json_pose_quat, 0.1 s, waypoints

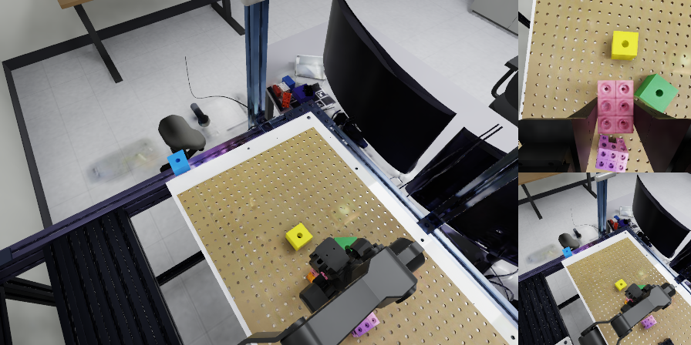R 360 60 85, -4 33 -94, 99 12 1, 36. Camera 163 33 754, 27 43 -86, 84 -54 0
{"arm": {"position": [0.360, 0.060, 0.085], "rotation": [0.126, -0.653, -0.738, -0.115], "gripper": 0.036}}

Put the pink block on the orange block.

{"arm": {"position": [0.360, 0.060, 0.071], "rotation": [0.125, -0.653, -0.738, -0.116], "gripper": 0.000}}
